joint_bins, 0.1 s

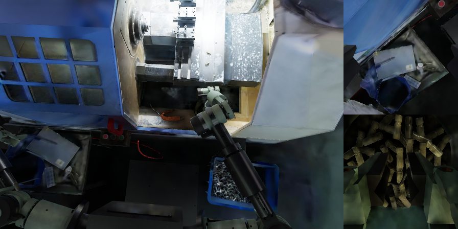R joints -2 106 -92 -54 23 -30 134, 537 -268 77, 0 0 -100, 83 -56 0, 17. L joints -1 34 -83 -120 -137 141 -63, 279 515 583, 23 -5 -97, -63 -77 -10, 75. Camera 196 -113 1340, 23 5 -97, 8 -100 -3

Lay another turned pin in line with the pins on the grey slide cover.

128 126 131 127 122 129 131 64 128 128 128 128 128 128 128 255
